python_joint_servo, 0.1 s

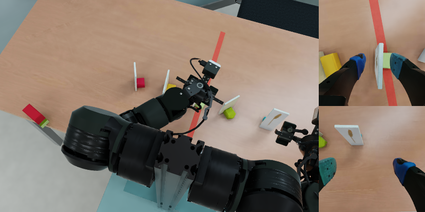R joints -24 36 25 119 43 -1 -61, 255 -292 221, 64 -2 -77, -3 -100 0, 74. L joints -26 2 42 62 -14 27 53, 363 6 92, 52 -4 -85, -20 -98 -8, 32. Camera -108 -5 970, 38 13 -92, 33 -95 0
right.servo_j([-0.423, 0.623, 0.441, 2.079, 0.752, -0.017, -1.070])
right.gripper.move(0.074)
left.servo_j([-0.462, 0.030, 0.740, 1.091, -0.242, 0.469, 0.931])
left.gripper.move(0.032)

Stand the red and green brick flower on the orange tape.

left.servo_j([-0.394, -0.092, 0.741, 1.402, -0.184, 0.577, 1.124])
left.gripper.move(0.035)
